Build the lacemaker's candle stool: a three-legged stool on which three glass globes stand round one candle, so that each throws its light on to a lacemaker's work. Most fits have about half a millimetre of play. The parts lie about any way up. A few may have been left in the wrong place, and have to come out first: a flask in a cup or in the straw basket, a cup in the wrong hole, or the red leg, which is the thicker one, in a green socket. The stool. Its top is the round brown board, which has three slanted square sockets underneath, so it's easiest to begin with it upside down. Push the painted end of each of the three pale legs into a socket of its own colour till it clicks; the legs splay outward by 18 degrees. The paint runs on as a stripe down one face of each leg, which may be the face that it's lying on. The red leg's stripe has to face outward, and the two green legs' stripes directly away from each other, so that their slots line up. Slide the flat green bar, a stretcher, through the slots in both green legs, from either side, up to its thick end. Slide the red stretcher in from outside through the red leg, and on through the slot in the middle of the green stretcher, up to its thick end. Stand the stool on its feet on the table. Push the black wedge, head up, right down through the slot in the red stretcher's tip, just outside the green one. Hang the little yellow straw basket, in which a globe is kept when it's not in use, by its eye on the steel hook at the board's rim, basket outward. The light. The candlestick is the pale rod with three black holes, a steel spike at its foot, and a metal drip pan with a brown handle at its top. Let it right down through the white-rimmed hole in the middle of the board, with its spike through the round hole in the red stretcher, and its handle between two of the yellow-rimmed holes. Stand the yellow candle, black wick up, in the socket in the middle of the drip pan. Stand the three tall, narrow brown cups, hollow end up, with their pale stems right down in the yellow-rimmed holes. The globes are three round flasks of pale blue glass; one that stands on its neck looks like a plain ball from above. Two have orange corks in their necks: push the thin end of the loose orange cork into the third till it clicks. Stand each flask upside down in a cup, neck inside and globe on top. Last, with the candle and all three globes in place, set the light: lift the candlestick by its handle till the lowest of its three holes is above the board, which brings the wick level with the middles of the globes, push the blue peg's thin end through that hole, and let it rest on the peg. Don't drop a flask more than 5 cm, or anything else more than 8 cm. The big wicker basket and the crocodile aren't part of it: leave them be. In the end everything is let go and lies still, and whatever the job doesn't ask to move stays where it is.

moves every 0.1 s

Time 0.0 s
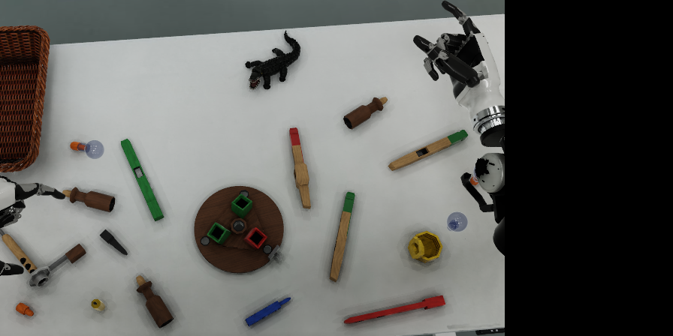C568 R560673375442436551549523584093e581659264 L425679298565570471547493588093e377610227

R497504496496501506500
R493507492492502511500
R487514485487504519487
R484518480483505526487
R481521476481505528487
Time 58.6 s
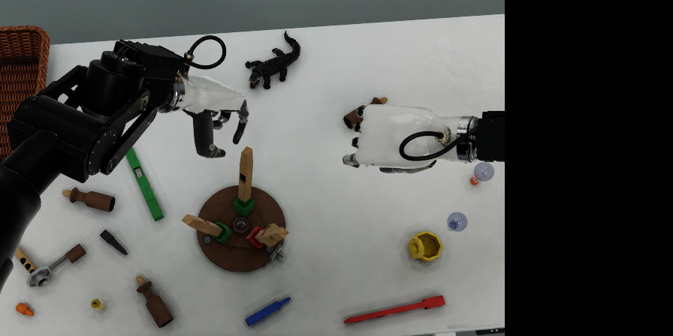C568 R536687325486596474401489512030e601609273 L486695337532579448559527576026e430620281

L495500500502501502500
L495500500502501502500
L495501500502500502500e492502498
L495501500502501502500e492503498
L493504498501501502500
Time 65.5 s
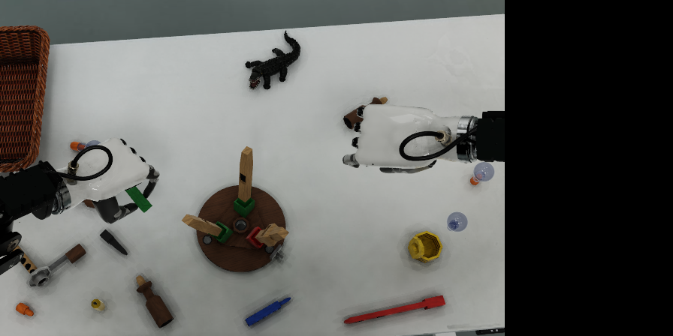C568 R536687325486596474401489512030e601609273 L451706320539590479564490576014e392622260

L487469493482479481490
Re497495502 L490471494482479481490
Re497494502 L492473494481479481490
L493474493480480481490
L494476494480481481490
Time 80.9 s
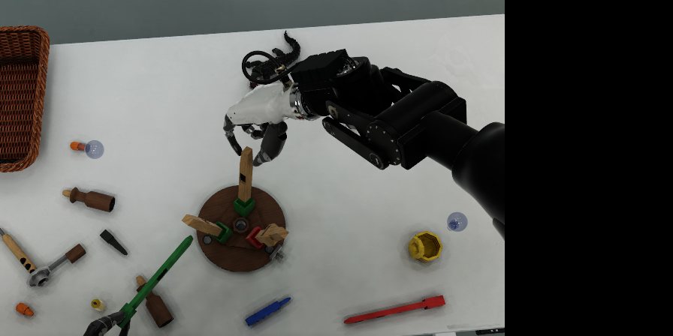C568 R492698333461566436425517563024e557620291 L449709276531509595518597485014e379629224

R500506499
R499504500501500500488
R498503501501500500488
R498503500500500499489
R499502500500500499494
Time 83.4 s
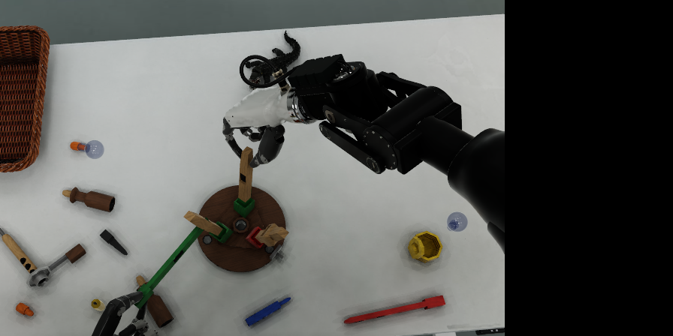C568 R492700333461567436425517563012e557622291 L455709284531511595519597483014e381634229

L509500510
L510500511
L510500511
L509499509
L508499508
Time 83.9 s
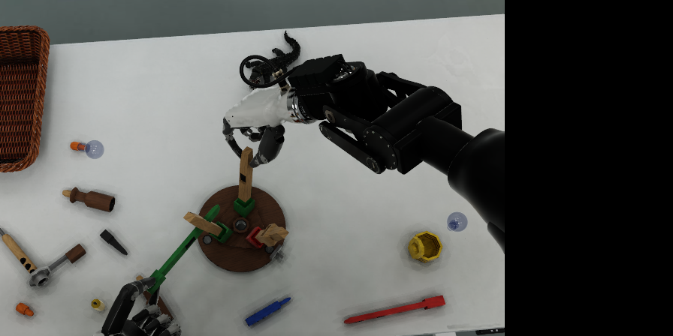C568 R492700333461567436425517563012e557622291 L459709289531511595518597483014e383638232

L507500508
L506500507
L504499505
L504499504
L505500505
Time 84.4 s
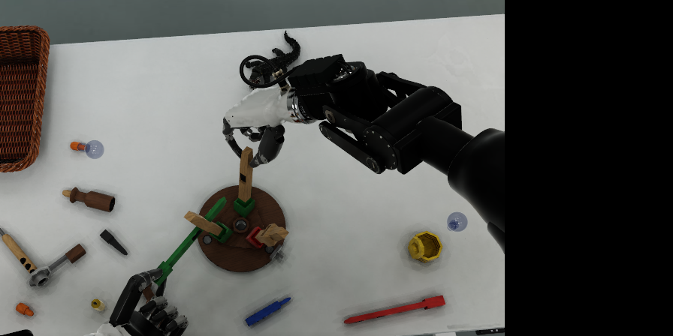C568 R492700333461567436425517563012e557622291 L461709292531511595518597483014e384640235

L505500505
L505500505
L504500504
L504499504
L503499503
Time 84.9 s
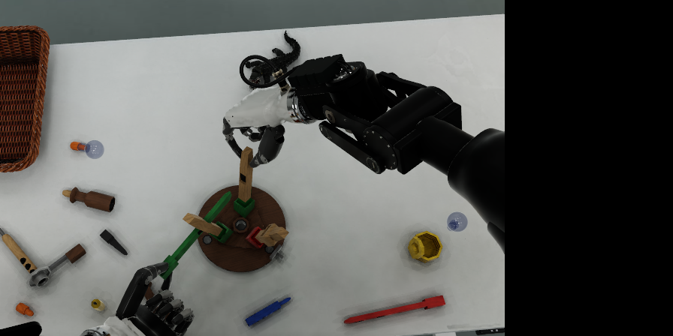C568 R492700333461567436425517563012e557622291 L463709294531511595519597483014e386641236

L503500503
L502500503
L503500503
L503500503
L503499503
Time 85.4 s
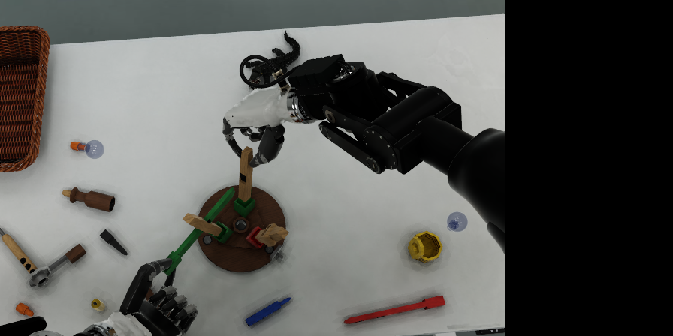C568 R492700333461567436425517564012e557622291 L464709295531511595519597483014e386642237

L503499503
L503500503
L503500503
L503500503
L502500502
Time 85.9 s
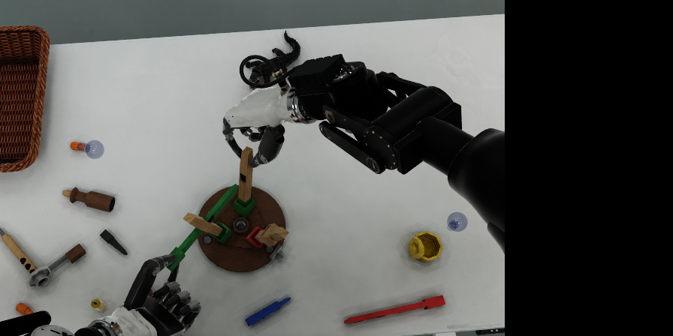C568 R492700333461567436425517564012e557622291 L465709297531511595519597483014e387643239

hold
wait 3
L501500501
L503500504
L506500507
L505500506501500501490
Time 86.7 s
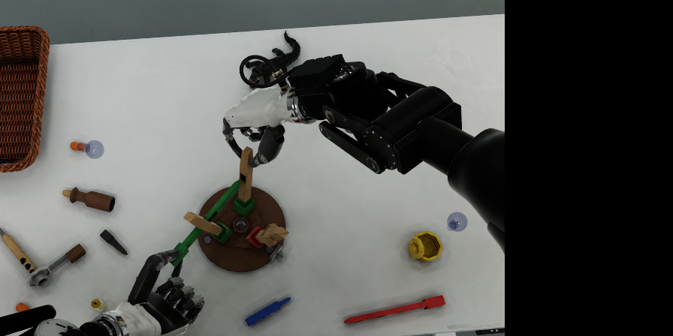C568 R492700333461567436425517563012e557622291 L467709299531511595518597483014e388644240

L504500505
L505500505
L504500504
L504500504
L504500505
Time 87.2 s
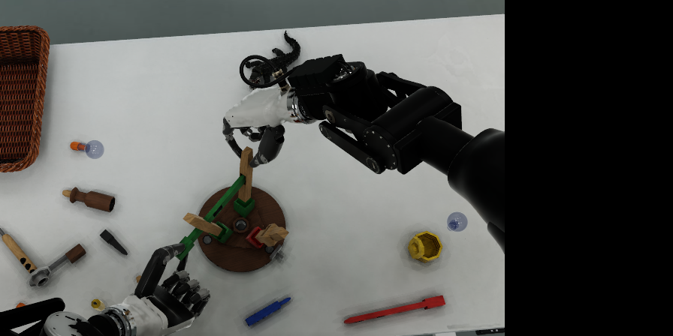C568 R492700333461567436425517563012e557622291 L469709301531511595518597483014e390645242

L504500504
L503500503
L502500503
L502500503
L503500503
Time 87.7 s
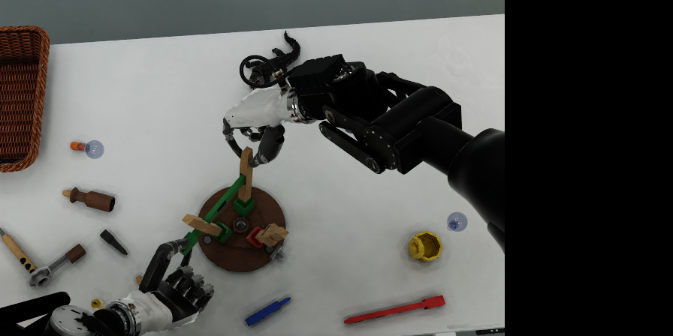C568 R492700333461567436425517563012e557622291 L470709303531510595518597484014e391646243

L503500503
L503500503
L503500503
L503500503
L502500503
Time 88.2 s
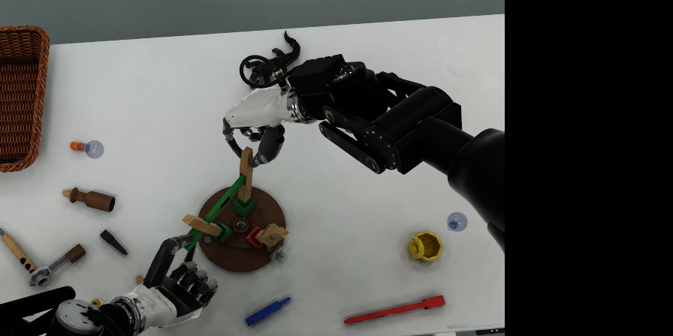C568 R492700333461567436425517564012e557622291 L472709304531510595518597484014e392647244

L502500503
L502500503
L503500503
L502500503
L501501501e501497505
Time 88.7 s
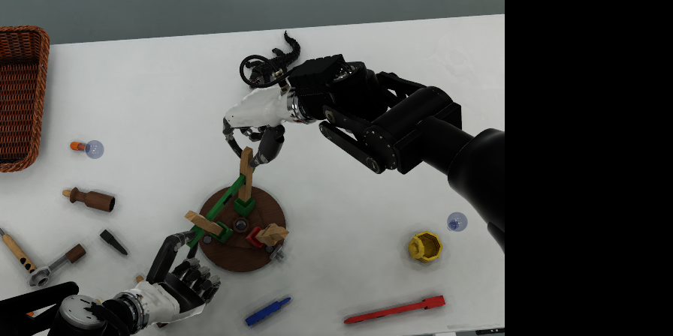C568 R492700334461567436425517564012e557622291 L472709305530510595518597484014e393647245

Le501497505
hold
hold
hold
R500500499500500500514 L500500500500500500514
R501500499500500500512 L500500500500500500510
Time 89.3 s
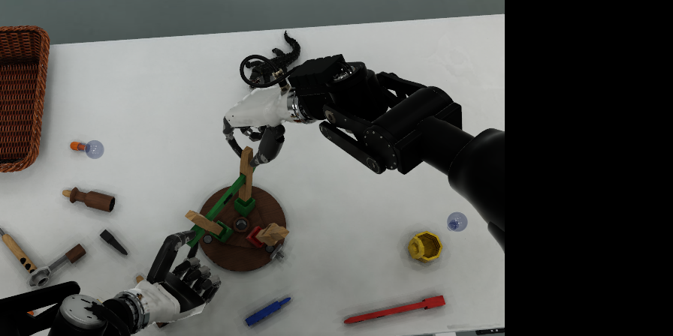C568 R492700333461567436425517564014e557622291 L473709306531510595518597484015e393646246

R501499499500500500520 L500500500500500500519
R501496502500500500517 L500500499500500500515
R501494504500500500509 L499499497500500500508
R501493504 L497499496
R501486505 L491500488
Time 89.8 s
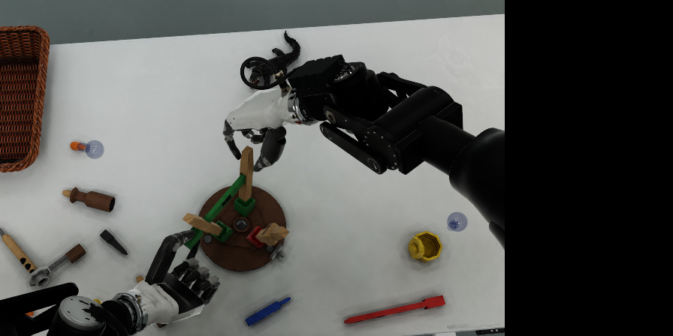C568 R492700333463566435425519563029e558621291 L472708305531510595518597484027e392646246

R501479508 L486500482
R503473510 L484501480
R505470508501502502500 L485500483
R510476502500503503500 L491500490
R514482498499504503500 L497501496
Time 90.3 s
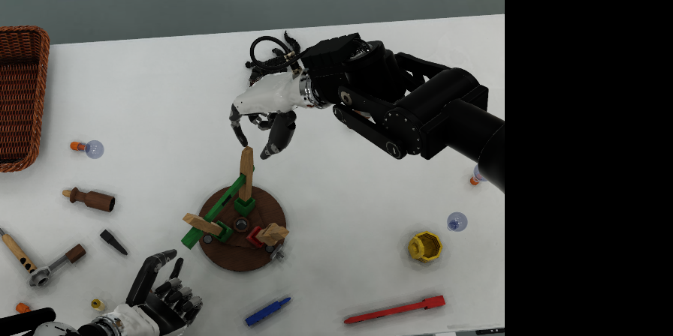C568 R496690333460565435426518564029e564615291 L466709298530510595518597484027e388642240

R518487494498505503500
R520489492498506503500
R528492486498508504500e543496489
R533493481498510505500e550497483
R543499475498513505500
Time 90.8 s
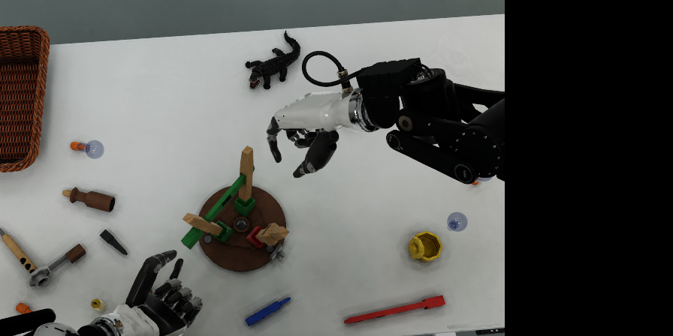C568 R509688324448559439434517573029e583612285 L466709298530510595518597484027e388642240

R548500470499515504500
R553504468500516502500
R554507468502516502500
R553512468503516500500
R553515469503516499500
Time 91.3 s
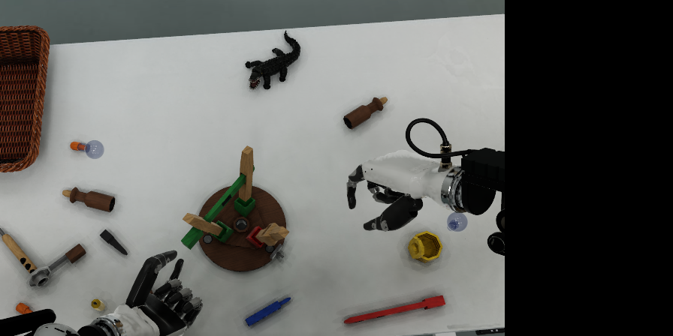C568 R534693307432560457455513588029e607609267 L466709297530510595518597484027e388642240

R551518470505514498500
R551523470505514496500
R549527470505513495500
R547530471506511494500
R541536472505509494500
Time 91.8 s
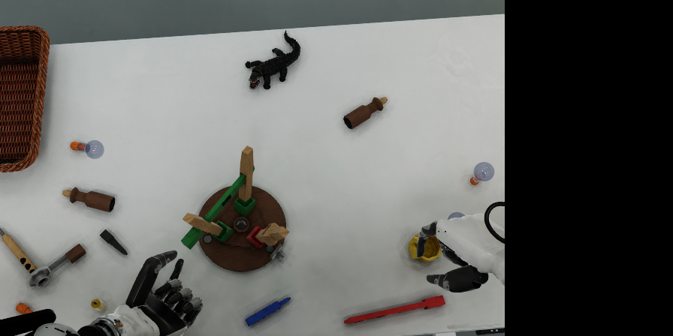C568 R559707292431569479476505597029e615611252 L466709297530510595518597484027e388642240

R536540473505508494500e504524490
R525534479503505496500e503525491
R518528482501504497500
R508514494
R501504499
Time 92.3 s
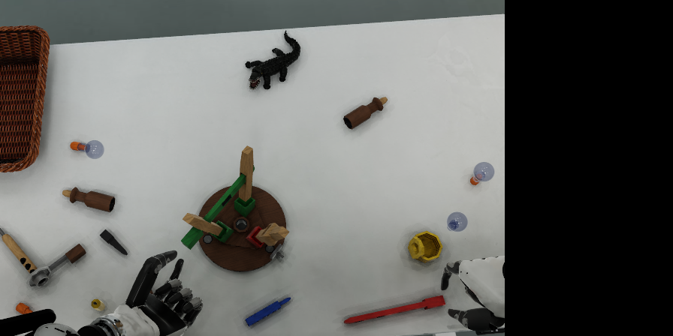C568 R568720283434574487483502598029e616619250 L466709297530510595518597484028e388642240

R500499503
R501498504
R501498504
R501498504
R501498504
R501498504
R500499503
R500499502
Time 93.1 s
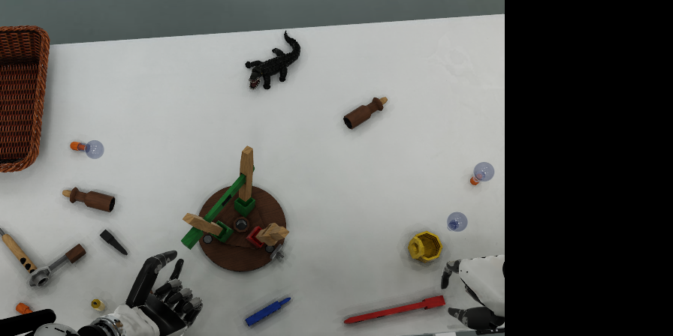C568 R568720284434574487483501599029e616620250 L466709297531510595518597484028e388642240

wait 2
R499506501
R497513501
R496516500
R496515499e499516494
R497513498e500514491
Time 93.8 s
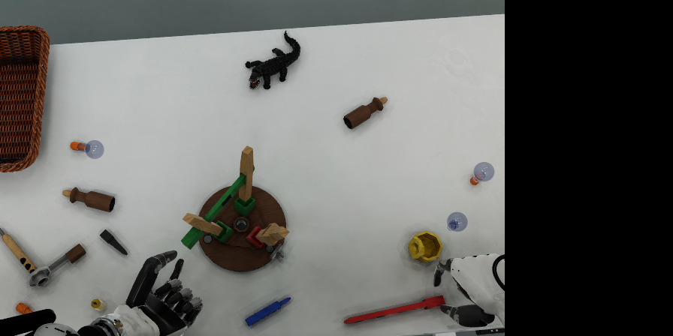C568 R567725285434574488483500599029e615625250 L466709297531510595518597484028e388642240

R498511495
R498509497
R498508499
R498508499e501509489
R498506499e502509486
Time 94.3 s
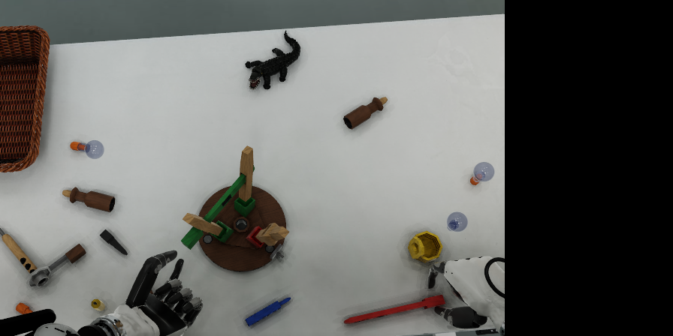C568 R566729285434574488483500598029e615630247 L466709297531510595518597484028e388642240

R500506495498500500483
R499504498499500500483
R499502501500500501488
R499502501500500500495e501505490
R499501500500500500489e502504490
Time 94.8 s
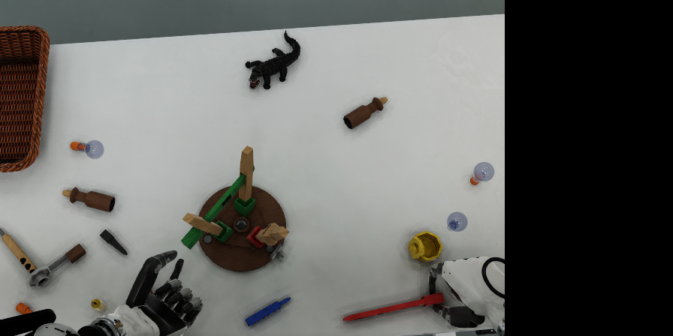C568 R566730285434574488482501598013e615632245 L466709297531510595518597484028e388642240

R501502496499501500490
R500501498499500500491
R500501499500500500491
hold
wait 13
R500494499 L494493506504504502500
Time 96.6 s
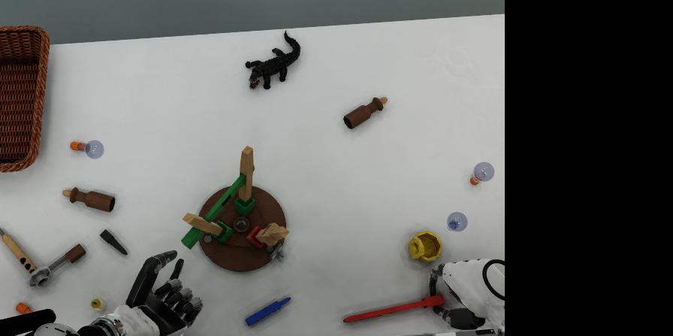C568 R566730285434574488483501598013e616631243 L466708297532509594517597484028e387641240

R500487499 L487487512508508503500
R496472504498501502491 L479478523515514506500
R491462508496503504491 L474472531520518510500
R481455517494505507491e506475494 L478467537523519511495
R474453521492507510491e504480496 L487465539524520510495
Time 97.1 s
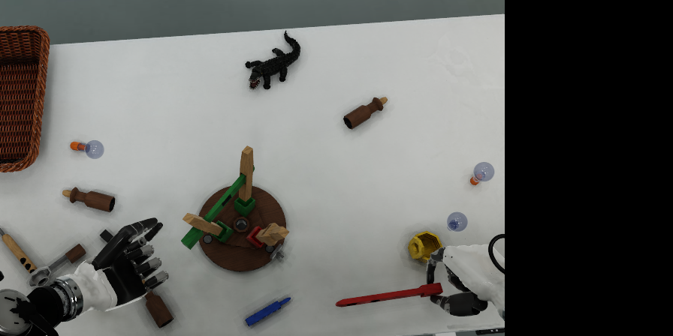C568 R559714288427566485489510599013e618622243 L459695309560487579505599512028e384630243

R468454522490509512491 L498465540524520510500
R465455525489509513491 L507464541524520510500
R460456529489509515491 L520464540523521509500
R458459530488510515491 L528464541523521509500
R454464531487510516491 L536466538521520508500
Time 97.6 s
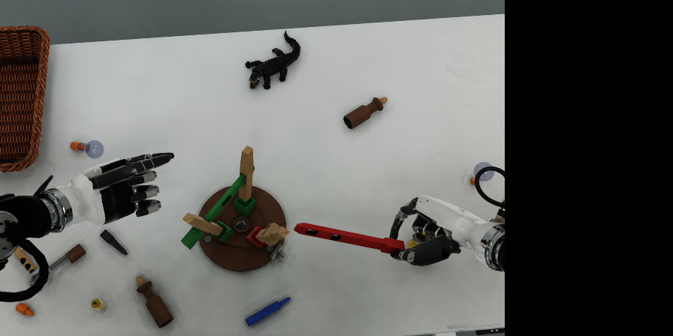C568 R540694300410541488503534594013e616621249 L467679328588475541500586551028e388625254

R452467532487511517491 L540468536520518507500
R449474533486512518491 L534474527515513505500
R447480532484512519491 L527481519510509503500
R448488532484512519491e471516537 L514491509505505502500
R449494531485512518491e468514536 L505496504
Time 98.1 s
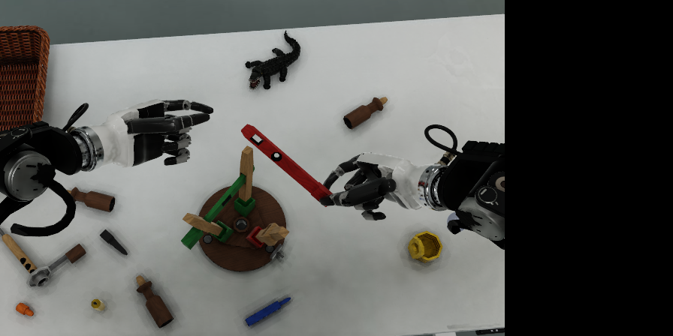C568 R516685316400508504508564577013e605631264 L479670338595476520505575566028e397624265

R461497526490509513491
R470500517492506510491
R485501509496503505491
R495499503e497496505
R499498501e500493503
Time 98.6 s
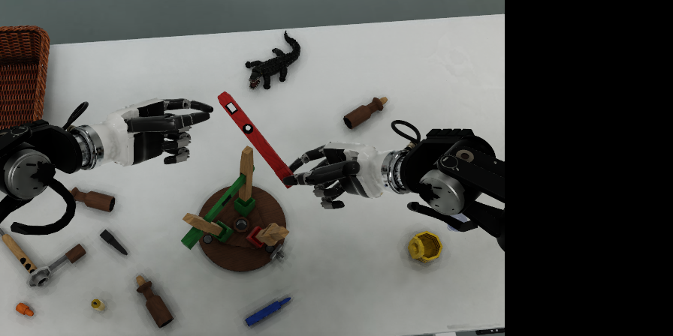C568 R506686322401497511506572569013e598635271 L479670338595476519505575566028e398624265

R501497503
R500498502
R500498501
R500498501
R500498501
R500498501
R500498501
R500498501
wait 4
L505500499
L509500499
L512499498501499500500
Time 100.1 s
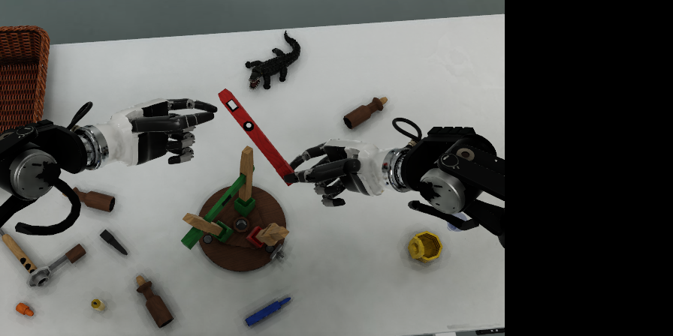C568 R506685322401497511506571570013e598635272 L481670338595476520504575566028e398624266

L508499499
L507499498
L507500499
L509500498
L508500499
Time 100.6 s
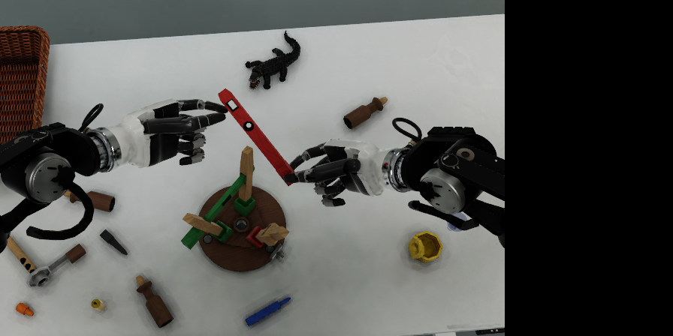C568 R506685322401497511506571570013e598635272 L485670338595476521504574567028e399625267

L507499499
L506499499
L506499499
L505499499
L505499499
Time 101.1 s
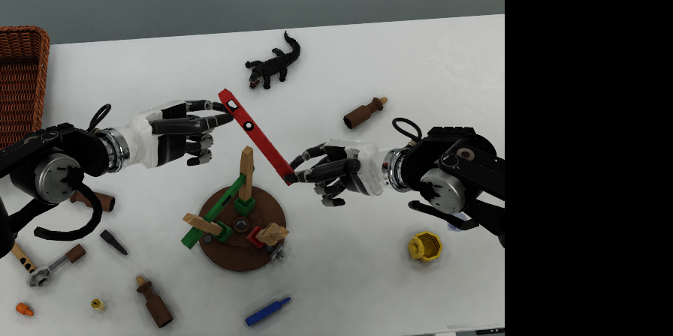C568 R506685322401497511506571570013e598635272 L487670337595477520504574567028e401625268

L505500500
L505500500
L504499500
L503499500
L504499499
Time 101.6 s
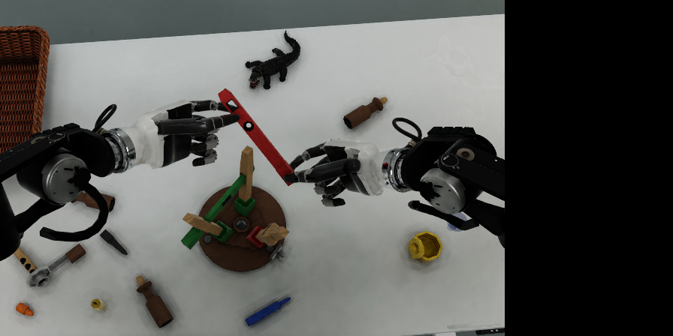C568 R506685322401497511506571570013e598635272 L489670337595477520504574567028e401625268

L505499499
L505500500500500500482
L504500501500500500482
L503500501500500500493
L502500501
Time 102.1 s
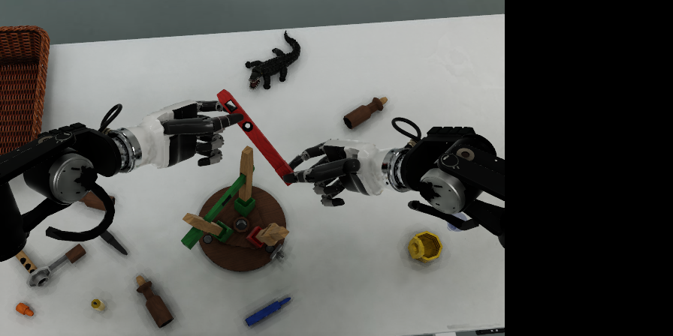C568 R506685322401497511506571570013e598635272 L491670337595477520504574567006e402625269

L501500501500500500496
hold
hold
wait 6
R500500500500500500514
R501500500500500500512
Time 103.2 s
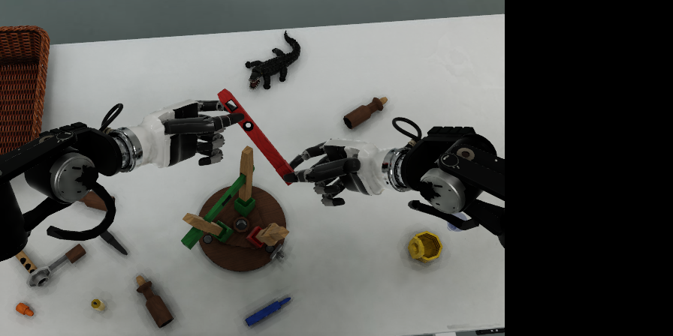C568 R506685322401497511506571570015e598634272 L491670338595477520504574567006e403626269

R501499499500500500520
R501499499500500500517e501487505
R501498499500500500509e501484506
R503494502
R509492504
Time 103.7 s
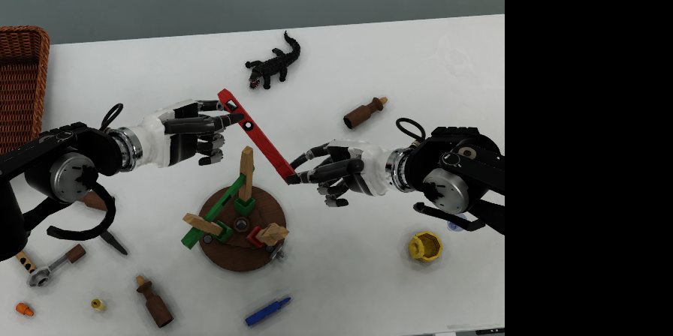C568 R508685322401498512507571570030e599630272 L491670338595477520504574567006e403626269

R516491505
R521492506500505506500
R522494506500509511500e516495484
R517503499499514518500e515507479
R510507496500518524500
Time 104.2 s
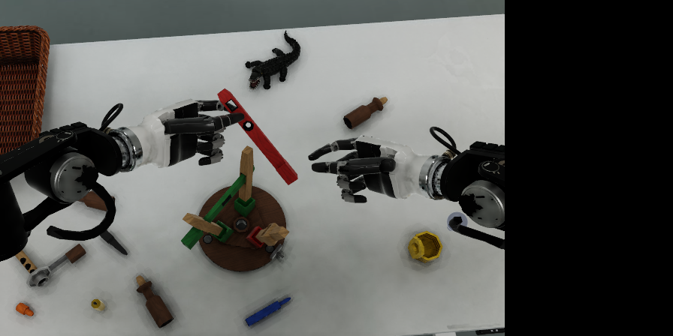C568 R516682325407476527502571570030e605631265 L491670338595477520504574567006e402626269

R507514491498519525496 L498501498499495498498
R505514490498519525500 L496502497499490497498
R502511491498515520500 L495505494498490497498
R501509493498511515500 L495505494497490496498
R500502497499506508500 L497503496498494497498
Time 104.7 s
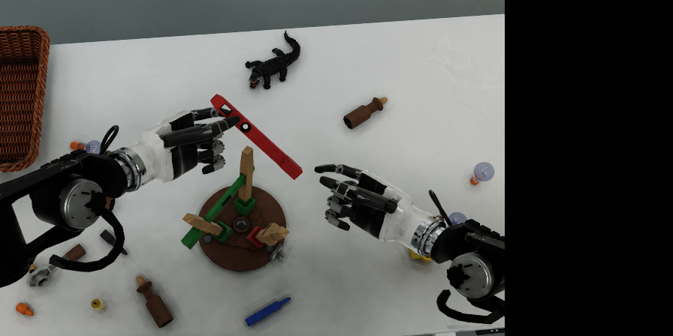C568 R519686322431448550496572569030e605644255 L489671336589472535498576565006e400628266

R499502498499501503500 L499503497
R499498501
R499498501
R499498500
R499498500
R499498500
R499498500
R499498500
R499498500
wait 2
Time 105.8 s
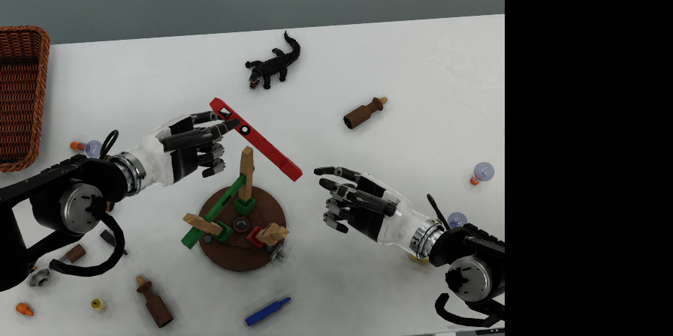C568 R518686321432447550495572569030e605645255 L489671336589472536498576565006e400629266

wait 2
R493499502
R487499503501499500500
R484498503
R486499503
R488498502500499500500
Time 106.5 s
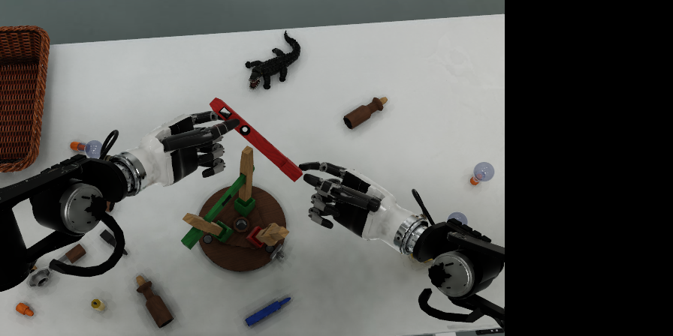C568 R512685323432446549494571570030e602647257 L489671336589472536498576565006e400629266

R491499501
R493500501
R493500501
R493500501
R494500500
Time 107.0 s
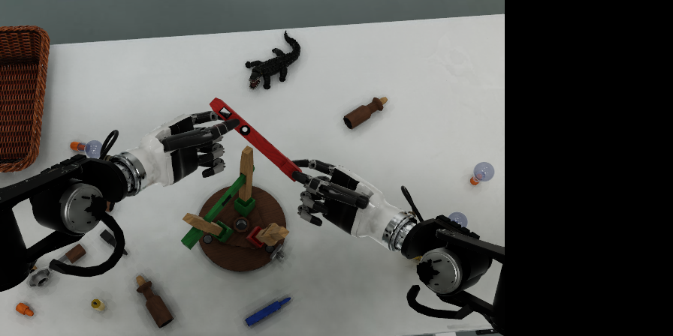C568 R509684323432446549494571570030e600648258 L489671336589472536498576565006e400629266

R496501501500500500486
R497501501500500500486
R498501501500500500490
R499501501500500500495
R500501501500500500490
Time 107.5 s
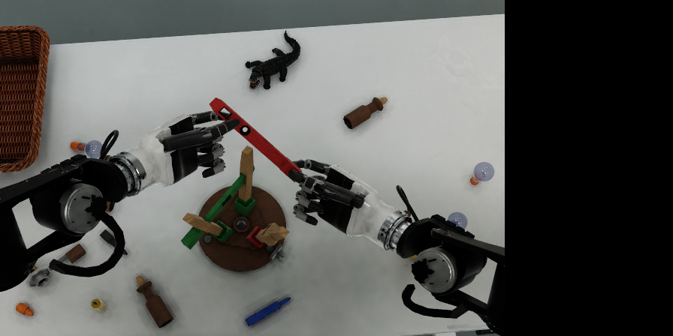C568 R507684324432445549493571570013e599649259 L489671336589472536498576565006e400629266

R500501501500500499491
R500501501500500499491
hold
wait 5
L500500500500500500514
L499500499500500500513
